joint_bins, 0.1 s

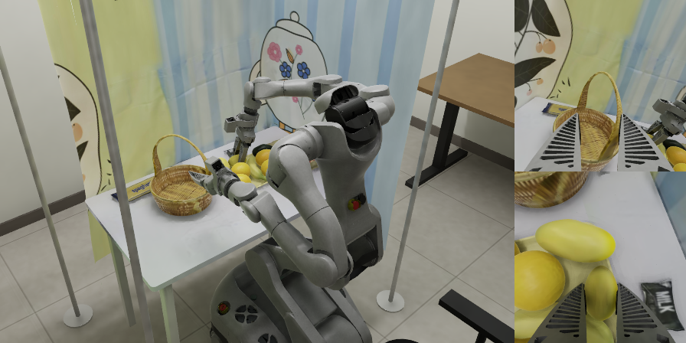R joints 5 -28 -84 -66 20 -51 60, 624 -97 30, 9 23 -97, 96 -29 2, 54. L joints 130 3 -16 -167 -34 31 1, 410 226 244, 97 -12 -22, -6 -96 29, 69. Camera -853 1010 1237, 64 -53 -56, -64 -77 0

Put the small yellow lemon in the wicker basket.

129 128 128 128 128 128 129 100 128 128 128 128 128 128 128 149
